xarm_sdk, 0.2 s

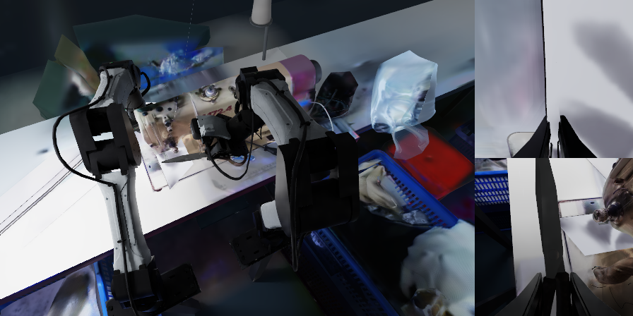R 219 -95 163, 17 65 -74, 98 -15 10, 23. L 474 35 24, 0 0 -100, 2 -100 0, 8. Camera -126 2 703, 47 -24 -85, -44 -90 0
right.set_servo_cartesian([219.3, -94.7, 162.9, 172.1, -42.0, 86.9])
right.set_gripper_position(203)
left.set_servo_cartesian([473.8, 35.4, 23.7, 179.9, 0.3, 1.0])
left.set_gripper_position(72)

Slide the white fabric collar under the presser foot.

right.set_servo_cartesian([215.4, -91.8, 165.8, 172.4, -42.9, 86.8])
right.set_gripper_position(0)
left.set_servo_cartesian([473.0, 36.4, 19.7, 180.0, 0.6, 0.9])
left.set_gripper_position(0)
